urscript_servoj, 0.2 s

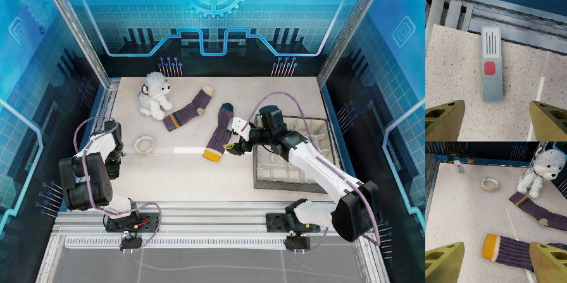R joints 27 70 51 -18 -37 -37, 259 -55 230, 28 83 -48, 96 -22 18, 65. L joints 13 85 46 -48 -26 -89, 211 429 62, -8 44 -90, 98 22 2, 65. Camera -174 3 956, 50 0 -87, 0 -100 0
servoj([0.4736, 1.2166, 0.8881, -0.3158, -0.6438, -0.6419]) # right
rq_move(78) # right
servoj([0.2207, 1.4905, 0.8007, -0.8459, -0.4479, -1.5506]) # left
rq_move(77) # left

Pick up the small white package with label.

servoj([0.4718, 1.1987, 0.9005, -0.2882, -0.6456, -0.6431]) # right
servoj([0.2988, 1.5786, 0.7063, -0.6389, -0.4522, -1.4824]) # left
rq_move(76) # left
